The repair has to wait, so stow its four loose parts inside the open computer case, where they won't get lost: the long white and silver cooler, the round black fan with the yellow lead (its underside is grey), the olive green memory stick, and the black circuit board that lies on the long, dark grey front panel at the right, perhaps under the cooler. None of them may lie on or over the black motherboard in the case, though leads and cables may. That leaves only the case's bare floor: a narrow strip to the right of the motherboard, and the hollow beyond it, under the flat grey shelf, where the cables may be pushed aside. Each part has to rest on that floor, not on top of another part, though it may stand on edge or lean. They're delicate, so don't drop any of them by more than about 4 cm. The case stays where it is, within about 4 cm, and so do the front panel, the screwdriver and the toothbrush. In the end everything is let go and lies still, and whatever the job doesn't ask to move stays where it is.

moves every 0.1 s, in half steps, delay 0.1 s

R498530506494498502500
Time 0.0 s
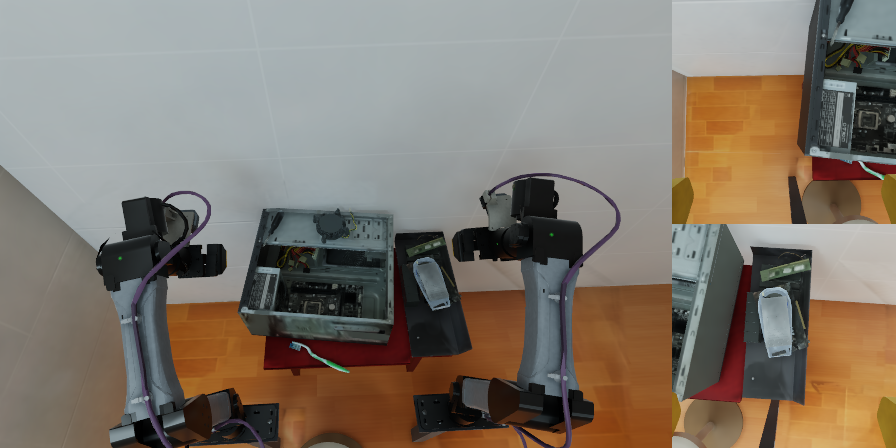C555 R575670356495588548600501509093 L423670348500587550600498504093

R497560514486496503500
R497582520482494503500
R496562524488494501500
R496562528490492501500
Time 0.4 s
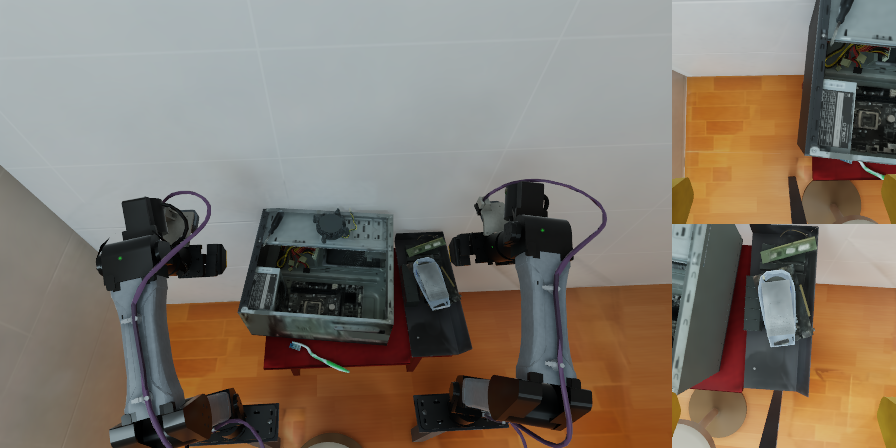C555 R576682357493593537600504509093 L423670348500587550600498504093

R494564530490492503500
R492580529486490503500
R490566525488490503500
R488564525488488503500
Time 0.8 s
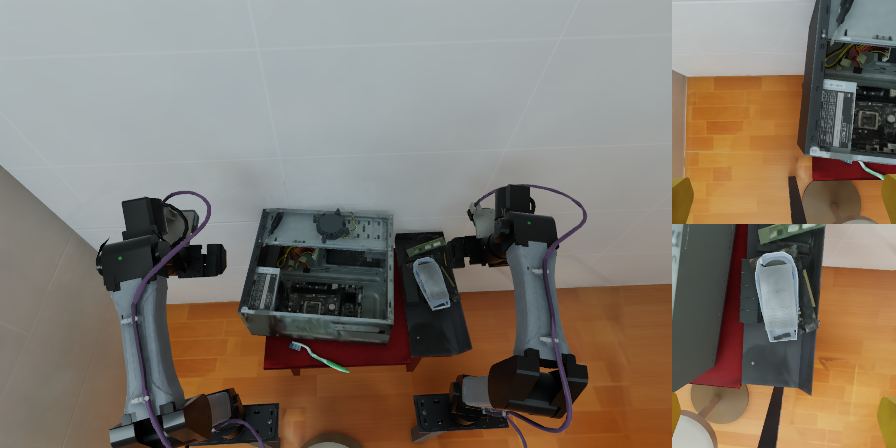C555 R576693360492595529599506510093 L423670348500587550600498504093

R486566527488488505500
R486582527483486507500
R486570521485488507500
R484568521485488507500
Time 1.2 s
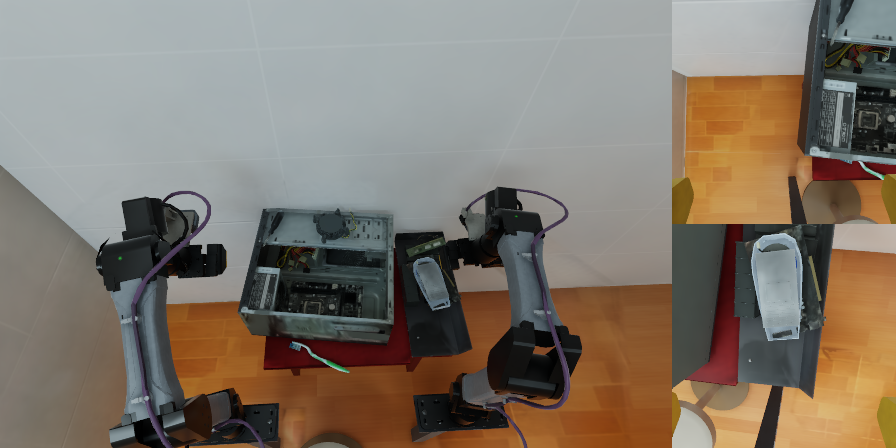C555 R576704363490598519599508512093 L423670348500587550600498504093

R480568521487488507500
R478582522483486509500
R479572514483488509500
R481572517483488511500
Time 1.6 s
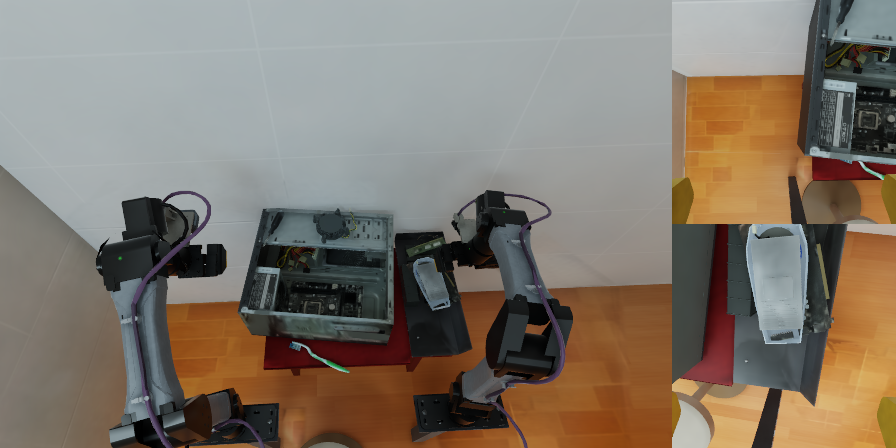C555 R576715366489599511599510514093 L423670348500587550600498504093

R481574517483488511500
R479584518479486510500
R479566510483488509500
R479564512485488511500
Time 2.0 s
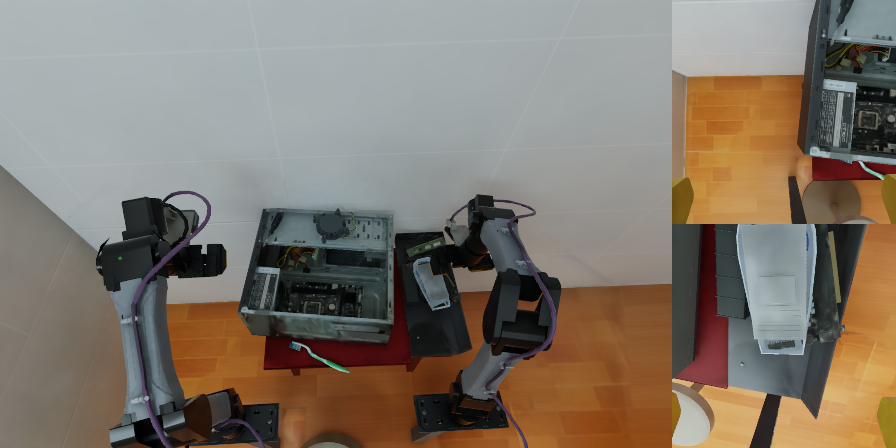C555 R575728369486599500598513516093 L423670348500587550600498504093

R479560514487488511500
R479566516485488511500
R481550515487490509500
R481536517491492509500
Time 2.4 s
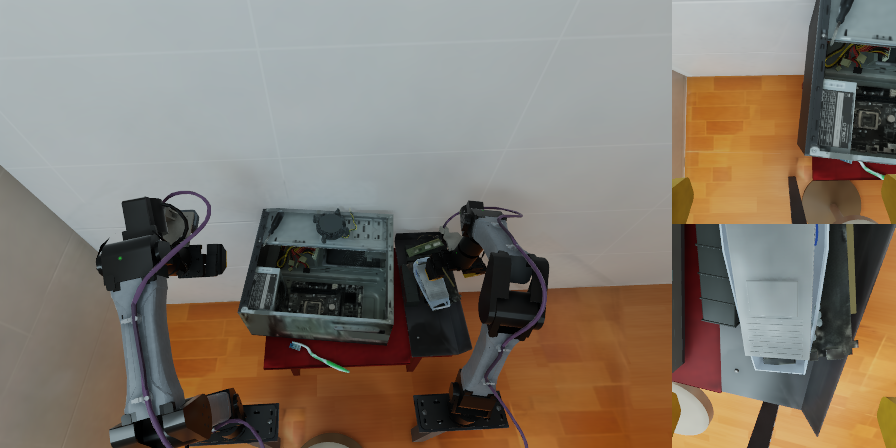C555 R575739370484598491597517517093 L423670348500587550600498504093

R481526519493492510500
R481528515493492510500
R481530509491492509500
R480524505491492509500
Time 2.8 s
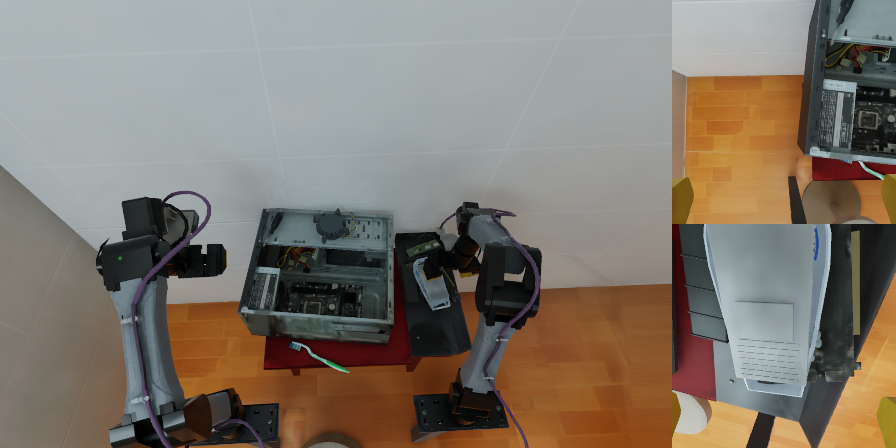C555 R574744372484598489597518518093 L423670348500587550600498504093

R481518507493492510500
R482516505493494510500
R482516503493494510500
R482518503491494509500
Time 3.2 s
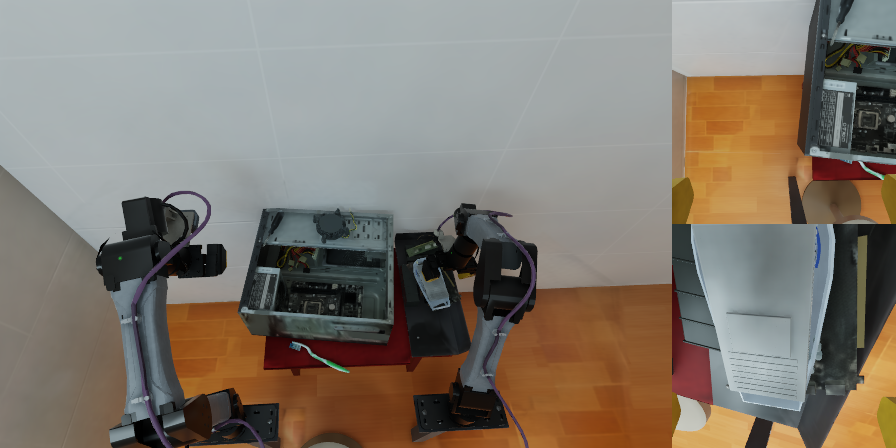C555 R574747373483598487596519518093 L423670348500587550600498504093

R482514503493494510500
R482508501493494508500
R480502497495494508500
R480500497495494508500
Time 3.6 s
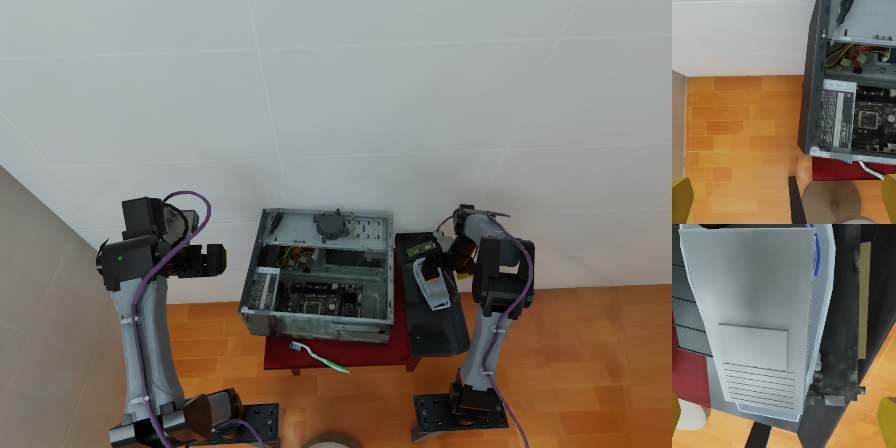C555 R574748374483597486596520519093 L423670348500587550600498504093

R482500495495496508500
R482500495495496508500
R484500495495496508500
R488500493494496506500
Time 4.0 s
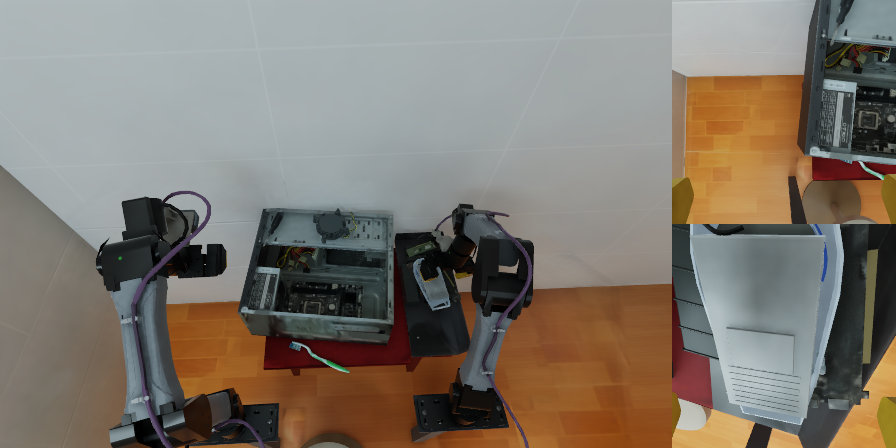C555 R573748375481597486596521520093 L423670348499587550600498504093

R495500490494498504500
R497498488494500502500
R499498486
R499498490
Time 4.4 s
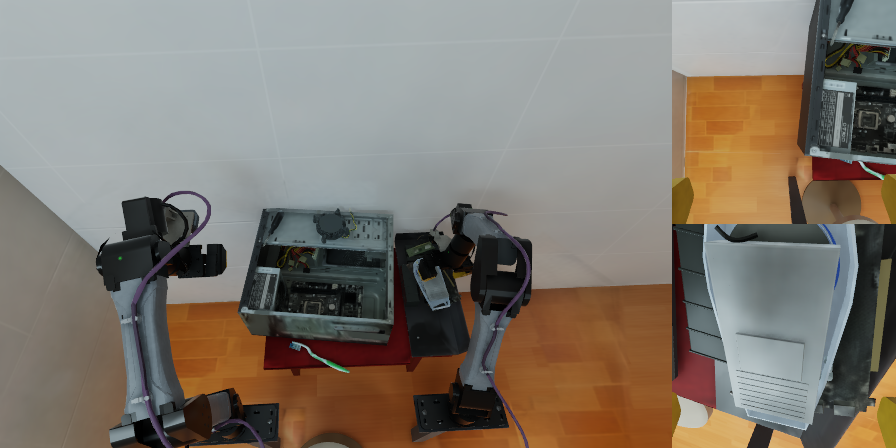C555 R572748375480597484595523521093 L423670348499587550600498504093

R501500492
R500500494
hold
hold
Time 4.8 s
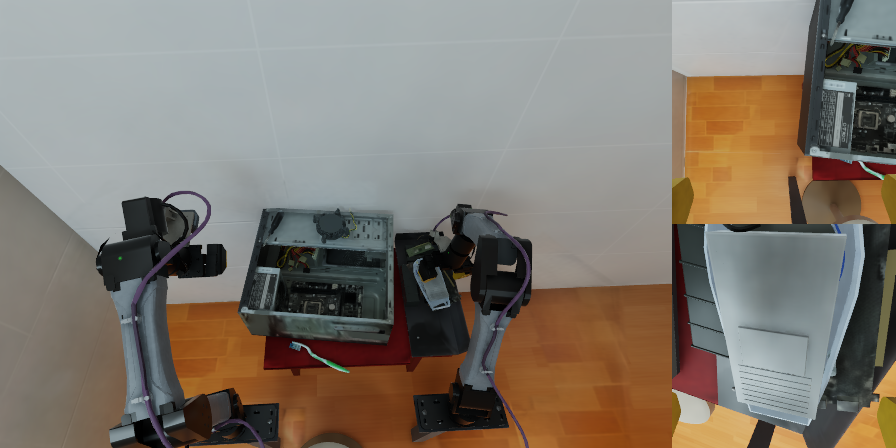C555 R572748374480596483595524521093 L423670348499587550600498504093

R496516496
R492530493
R492532493
R492538499
R495538510
R495538512506500498500
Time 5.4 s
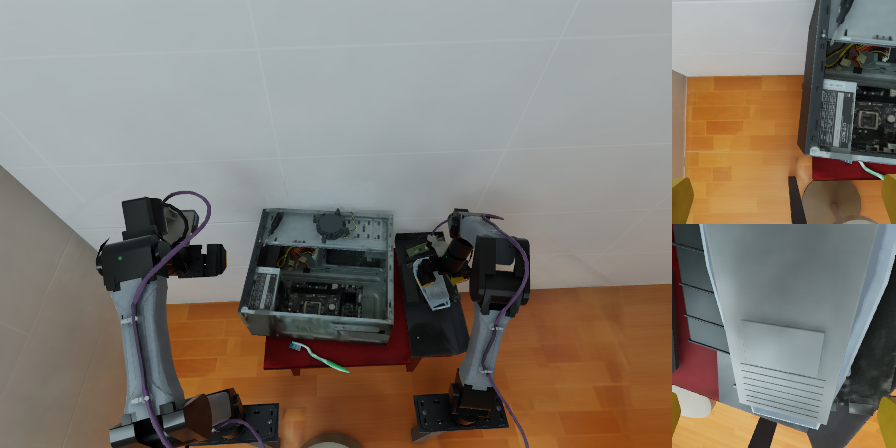C555 R570752371480596480595525521093 L423670348499587550600498504093

R495534512506500498500
R497532512506502498500
R497530510506502498500
R497532510506502498500
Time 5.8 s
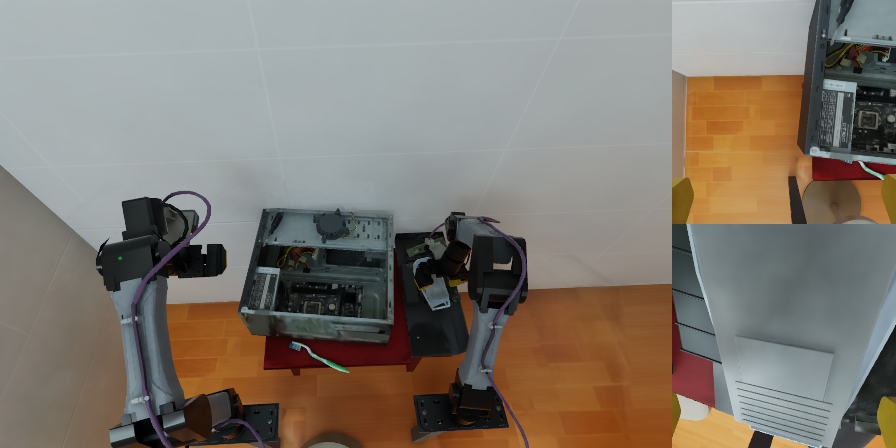C555 R570755371480596480594525522093 L423670348499587550600498504093

R497530510506502498500
R499524512506504498500
R501518512506504498500
R501516512506504498500
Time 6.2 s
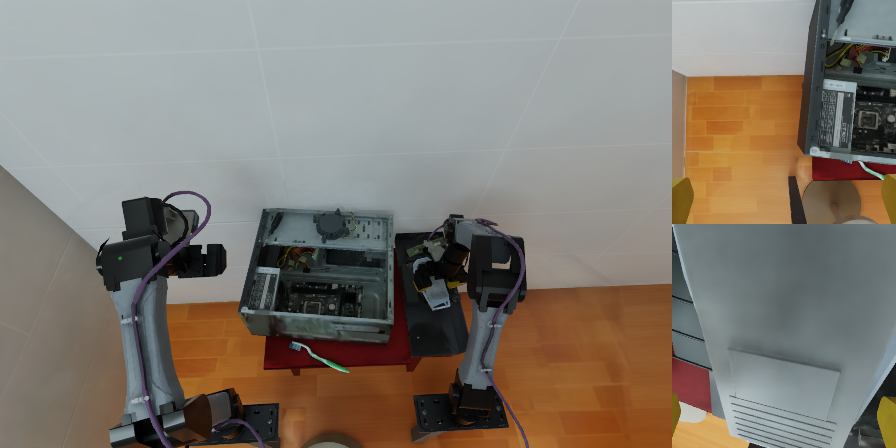C555 R569757371480596480594524522093 L423670348499587550600498504093

R501514510506504498500
R501514510506504498500
R501512510
R501508508
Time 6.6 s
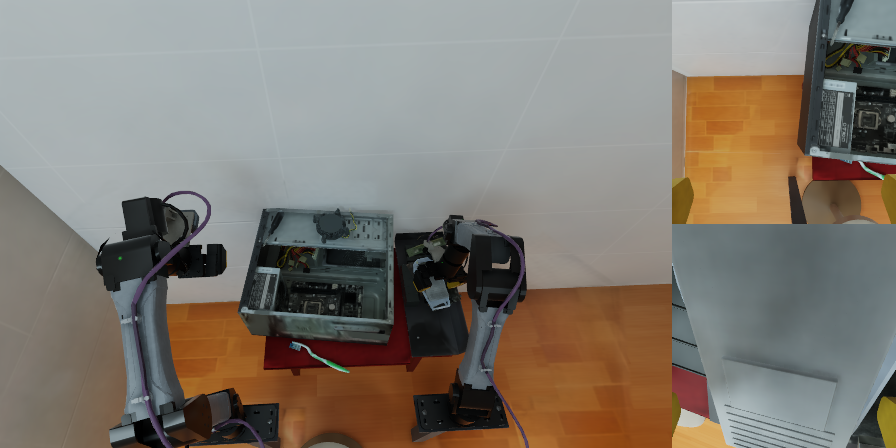C555 R569758371480596482595524522093 L423670348499587550600498504093

R500504506
hold
hold
hold
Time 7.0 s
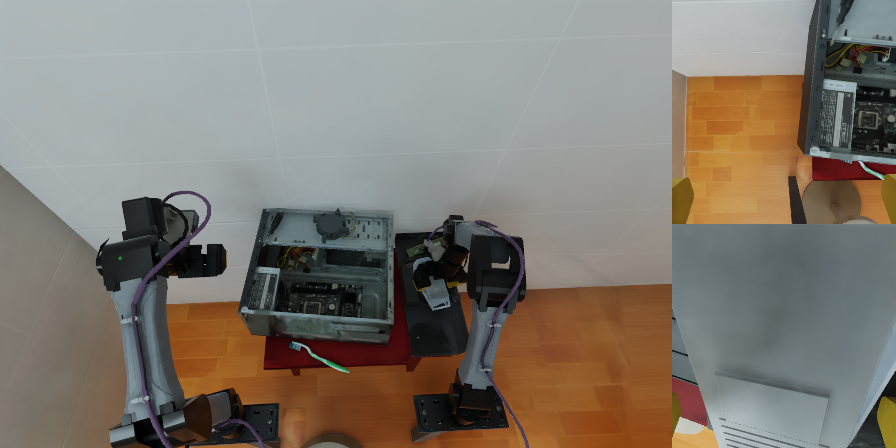C555 R569758372480597483595523521093 L423670348499587550600498504093

R500500498500500500460
R500500498500500500460
R500500498498500500477
R500500498498498500482
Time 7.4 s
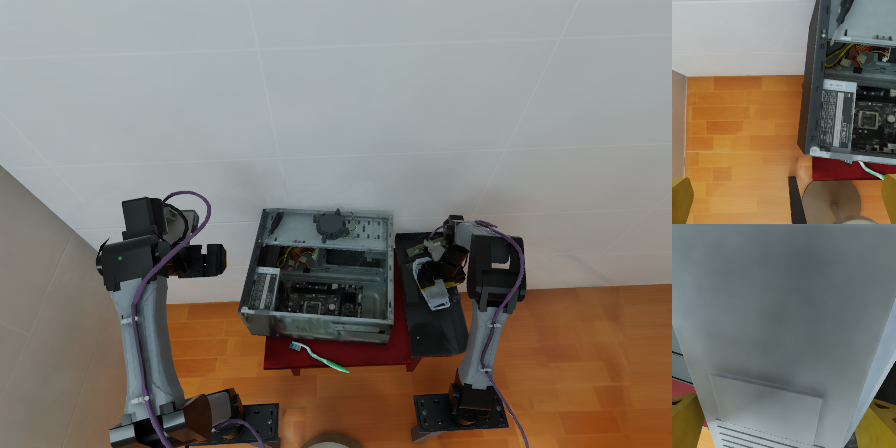C555 R569758372480597484595523521068 L423670348499587550600498504093

R500500498498498500482
R500500498498500500482
R500472496
R500446496
R495418490502506500490
R491390483506514500490
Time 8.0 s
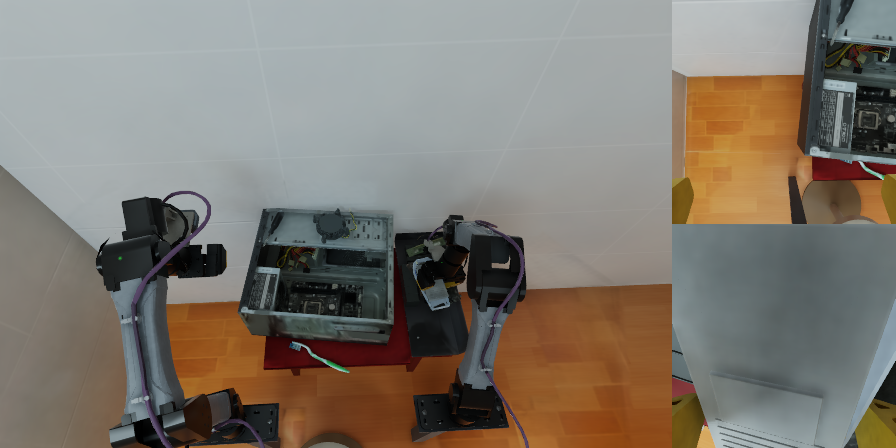C555 R569757371480596482595524520068 L423670348499587550600498504093

R485364481518528499490
R478352474526540500490
R472356466526548502490
R468368468526550504490
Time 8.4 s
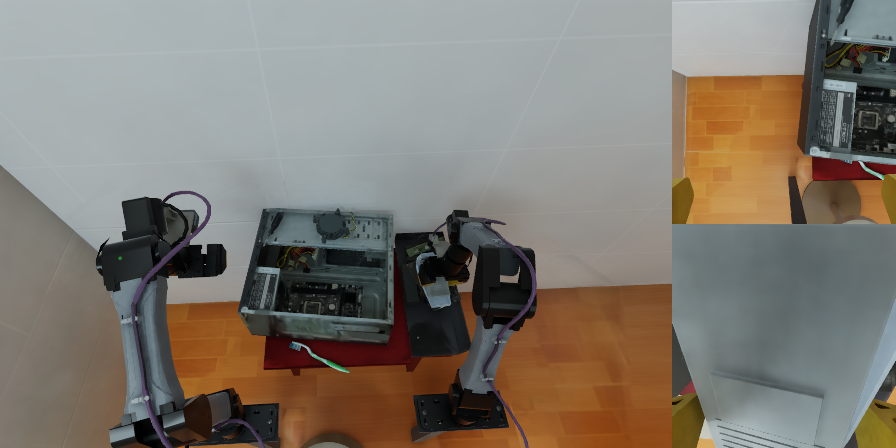C555 R566739367480598496598520506068 L423670348499587550600498504093

R460382471522554504490
R452390472520556503490
R436400477516558503490
R427408479514560503490
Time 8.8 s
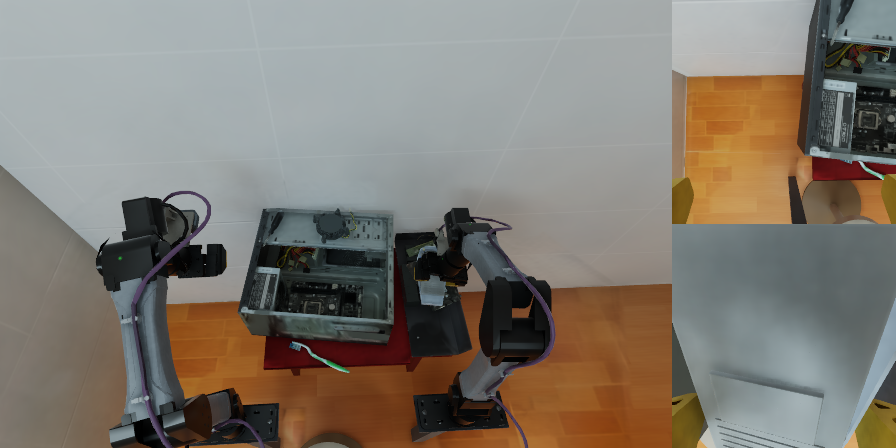C555 R559727363480598507597521487068 L423670348499587550600498504093

R427420483510562501490
R435426483508562499490
R459438491508554497490
R458436503512554497490
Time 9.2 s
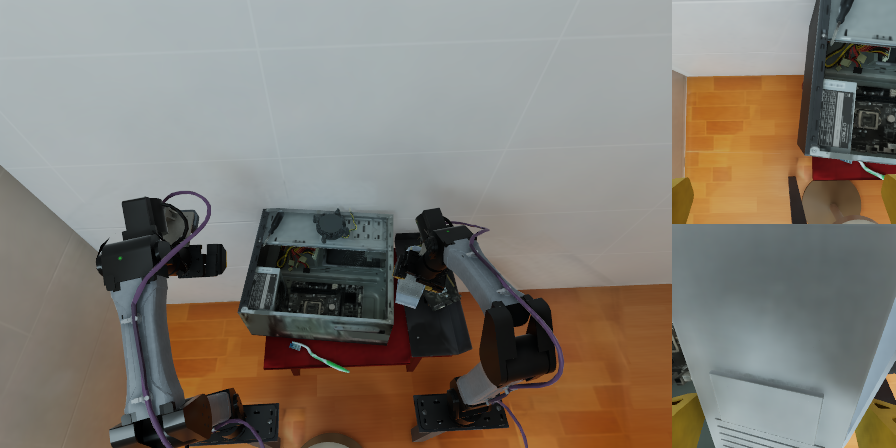C555 R544722358481598509592521466068 L423670348499587550600498504093

R451430514516556497490
R450428520520550499490
R444436526518548501490
R442450528516550501490
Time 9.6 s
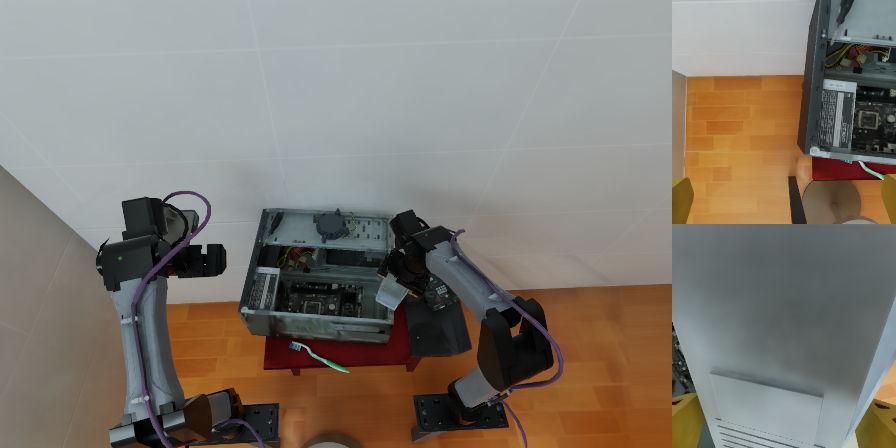C555 R534718357484598512583520449068 L423670348499587550600498504093

R440460530514548501490
R431472533512550503490
R431474537512550505490
R429472541516550505490
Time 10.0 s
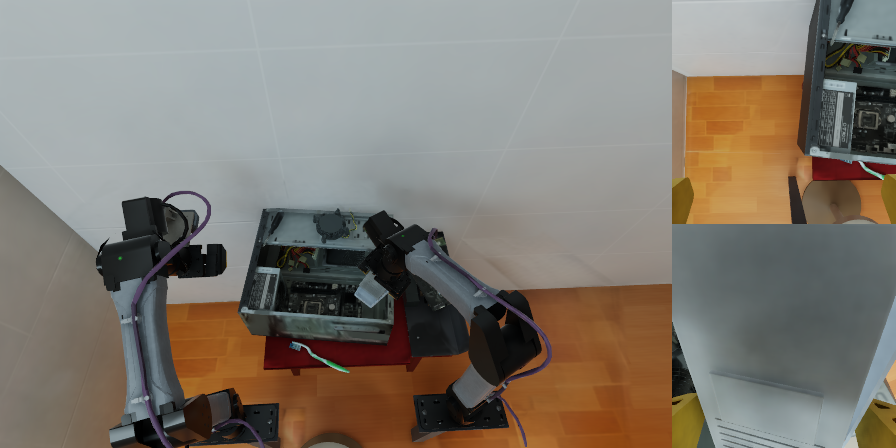C555 R519718358486598513571519432068 L423670348499587550600498504093

R428478545516550507490
R426484549517550511490
R434488551517548511490
R436500557519546515490
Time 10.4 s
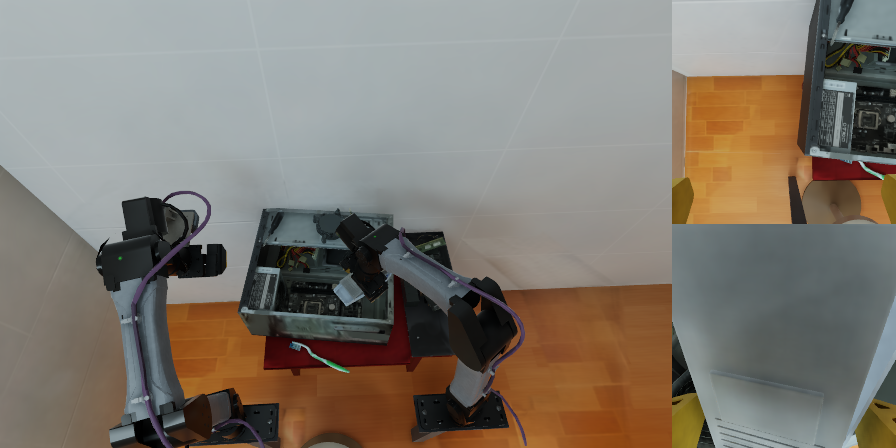C555 R509722358488598513558517420068 L423670348499587550600498504093

R433508563519544519490
R435512565520542522490
R441524566520538524490
R447526564520532526490
